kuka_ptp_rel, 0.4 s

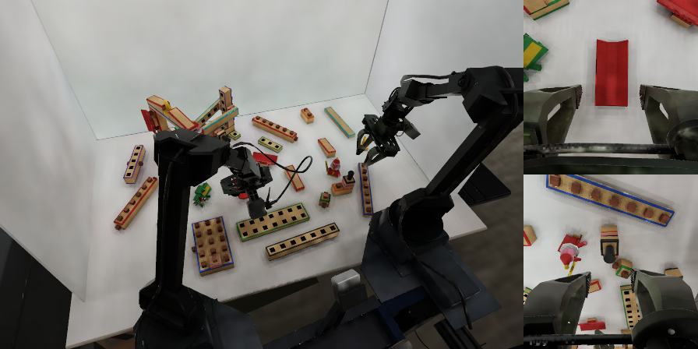R joints -24 -7 46 20 56 66, 249 -328 160, 5 26 -96, -98 21 1, 43. L joints -47 26 28 57 24 85, 357 22 67, 50 -2 -87, -5 -100 0, 63. Camera -220 190 828, 60 -24 -76, -38 -92 -1

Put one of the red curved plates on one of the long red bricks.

L: PTP_REL {A1 -0.01, A2 0.03, A3 0.05, A4 0.18, A5 -0.05, A6 -0.21}
L: GRIP(62.9)
